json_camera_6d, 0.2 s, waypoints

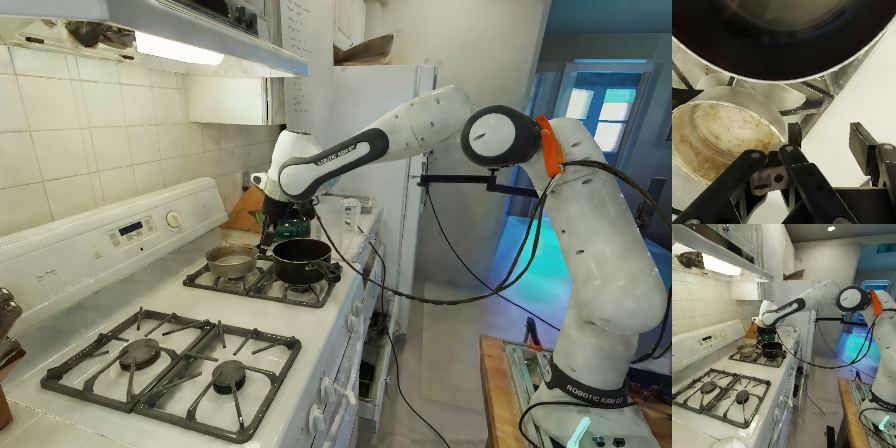R -209 65 937, -34 85 40, 16 47 -87, 36. Camera 520, 4 -94 -33
{"arm": {"position": [-0.209, 0.065, 0.937], "rotation": [0.928, 0.229, 0.293, 0.158, 0.470, -0.868], "gripper": 0.036}}

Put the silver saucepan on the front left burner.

{"arm": {"position": [-0.253, 0.068, 0.953], "rotation": [0.855, 0.197, 0.479, 0.330, 0.507, -0.797], "gripper": 0.036}}
